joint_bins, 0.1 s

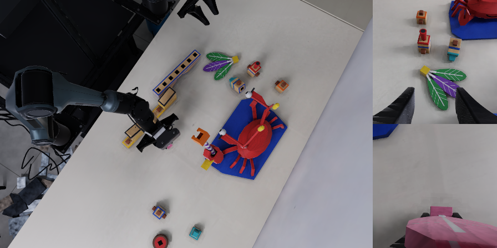R joints 46 109 -51 -51 29 102, 324 -123 46, 49 -11 -87, -24 -97 -1, 20. L joints -4 38 -26 -8 31 9, 232 279 204, 77 -8 -63, -10 -99 -1, 43. Camera 453 -195 964, -12 18 -98, 84 55 0

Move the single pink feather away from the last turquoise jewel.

128 130 129 124 127 132 0 128 128 128 128 128 128 112
